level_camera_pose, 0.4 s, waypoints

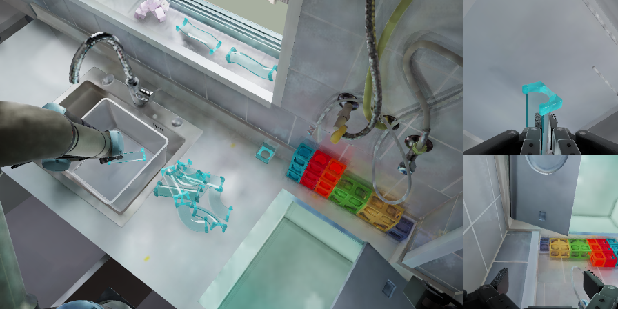R 316 527 40, 30 87 38, -82 3 57, 88. L -418 1100 591, 37 93 7, -16 -2 99, 10. Camera 1156, 0 88 47, 100 0 0
R579632260530587538418503557088 L396775398537593507484498599010

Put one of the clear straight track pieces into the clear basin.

L396777398537593507484498599050
